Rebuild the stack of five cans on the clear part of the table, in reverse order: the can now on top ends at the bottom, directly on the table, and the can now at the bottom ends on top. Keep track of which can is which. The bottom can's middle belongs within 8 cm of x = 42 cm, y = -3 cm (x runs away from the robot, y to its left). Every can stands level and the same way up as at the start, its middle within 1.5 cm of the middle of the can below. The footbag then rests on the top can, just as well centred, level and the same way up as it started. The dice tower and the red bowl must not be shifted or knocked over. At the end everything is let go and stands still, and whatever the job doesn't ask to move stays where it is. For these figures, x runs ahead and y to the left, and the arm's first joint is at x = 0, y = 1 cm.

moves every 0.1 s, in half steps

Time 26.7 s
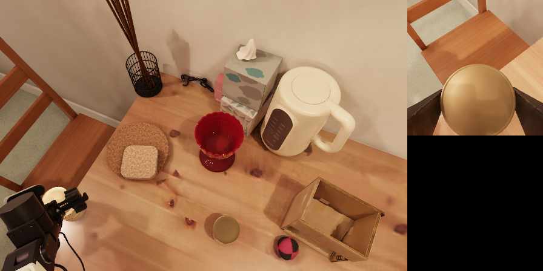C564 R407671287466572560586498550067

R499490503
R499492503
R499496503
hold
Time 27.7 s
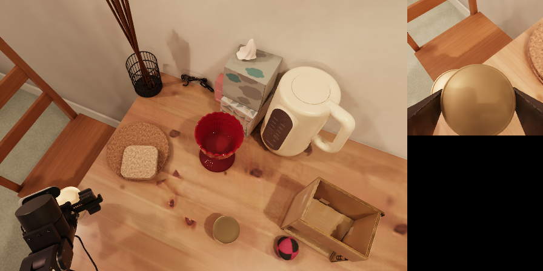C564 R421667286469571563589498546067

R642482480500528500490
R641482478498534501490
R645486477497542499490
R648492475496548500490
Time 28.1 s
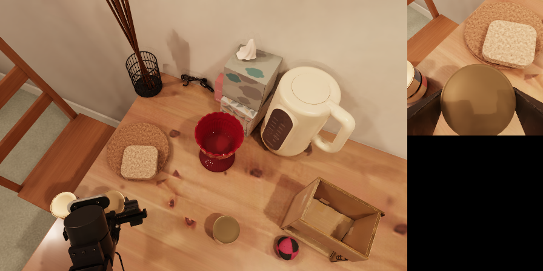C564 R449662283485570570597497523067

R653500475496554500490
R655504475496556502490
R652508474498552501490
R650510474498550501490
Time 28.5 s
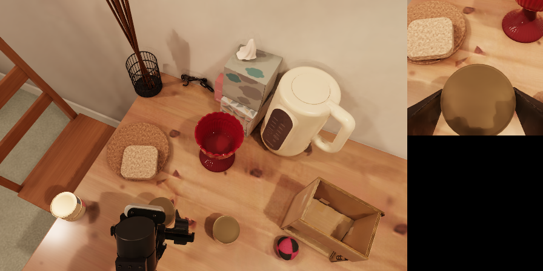C564 R478662279510571570599497488067

R651516476498544501490
R649518477498540501490
R633528480498528501490
R614536481498516501490
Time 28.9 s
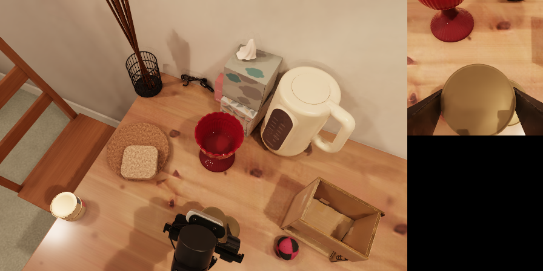C564 R506665275528571565593497463067

R570542490
R533548495
R504542500
R501534502
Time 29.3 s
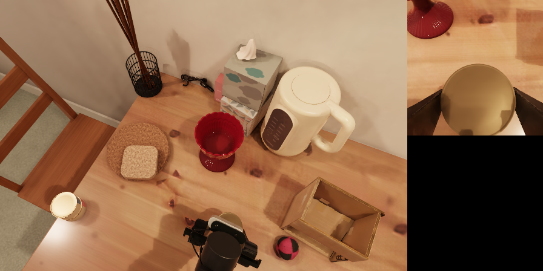C564 R514672273529571564592497462067

R496520502
R496512500
R495506498
R495508498
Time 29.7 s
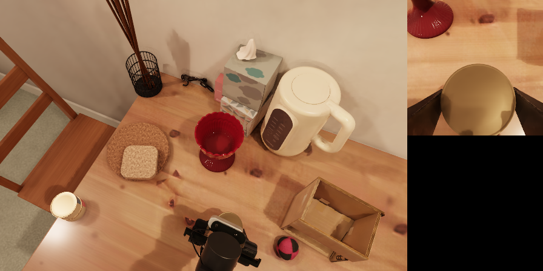C564 R514673274529570565592497462067

R495508498
R497506497
R497504499
hold
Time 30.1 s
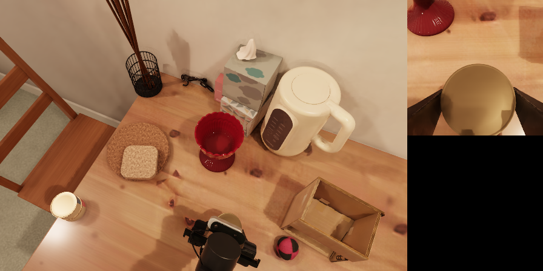C564 R514674273528571565593497462067

hold
hold
R500502500500500500520
R500504500500500500520
R495480493500500500514
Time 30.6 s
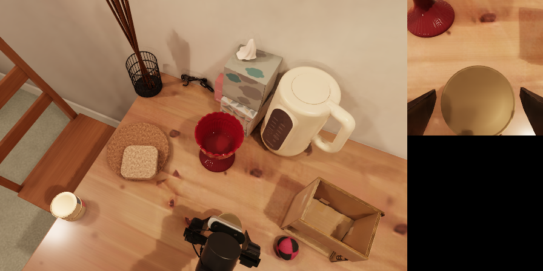C564 R514674274528571565593497462084

R492458486
R479440481498496501500
R465438480496492502500
R429452483496486502500
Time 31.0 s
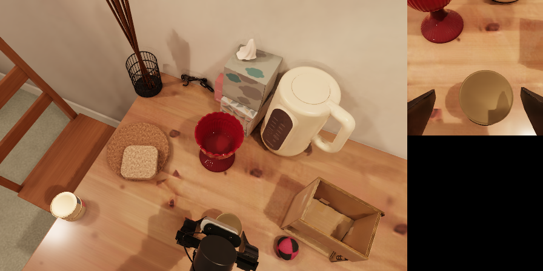C564 R508662272526570567594497466085

R400462486496480502500
R377478492496472502500
R369492494496468500500
R361504497496462500500
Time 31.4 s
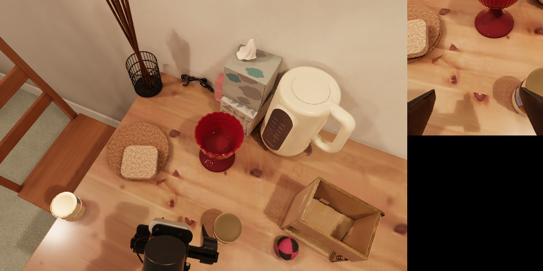C564 R484657272510570571599498488085

R363508500497458499500
R364518502498456501500
R363522507498452501500
R362530509500454500500
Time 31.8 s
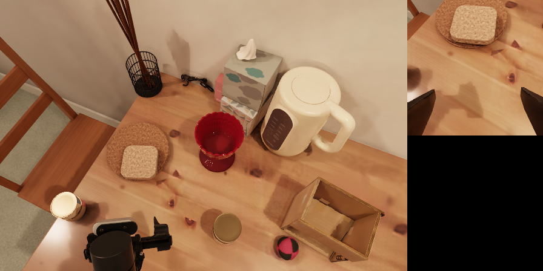C564 R457661273488571569598498519085

R361530512500454500500
R363530516502460499500
R366532517502464499500
R372532516502474499500
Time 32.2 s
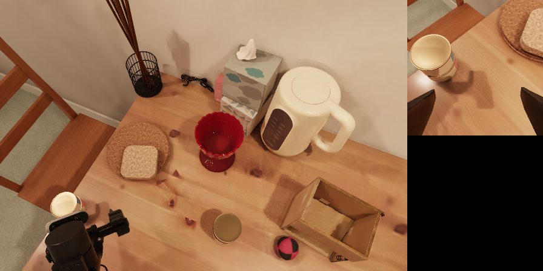C564 R431668276470572563590498544085

R377528518503480501500
R406520514501492502500
R435514511
R470506506
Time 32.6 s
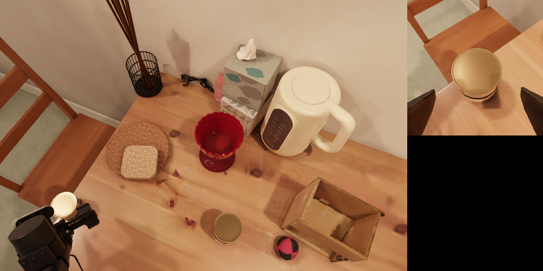C564 R413672278465571561586498552085

R493502503
R506500504
R505500502
R505500502
R505502502
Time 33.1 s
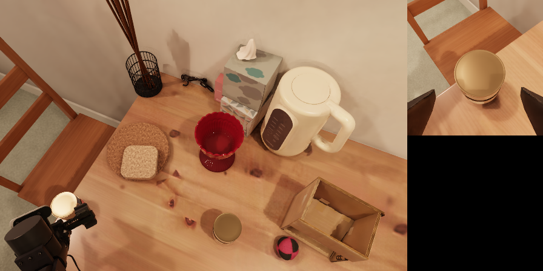C564 R412672278465571561586498551085

R503502503
hold
hold
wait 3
R494512511500498500500
